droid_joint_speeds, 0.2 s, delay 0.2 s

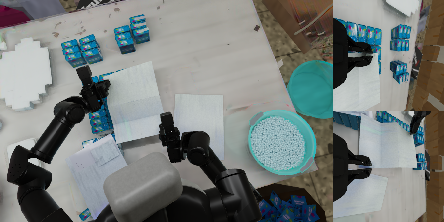R joints 14 -16 19 -136 -66 63 -69, 325 -108 168, 55 0 -83, -1 -100 0, 9. L joints -53 37 -67 -82 102 28 43, 597 129 160, 58 -15 -80, -3 -99 17, 9. Camera 141 -68 1335, 20 -5 -98, -25 -97 0

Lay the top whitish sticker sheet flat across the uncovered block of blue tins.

[-0.23, -0.03, 0.23, 0.17, -0.16, -0.15, -0.23, 1.00, -0.04, 0.06, 0.00, 0.09, -0.02, 0.06, -0.14, 1.00]
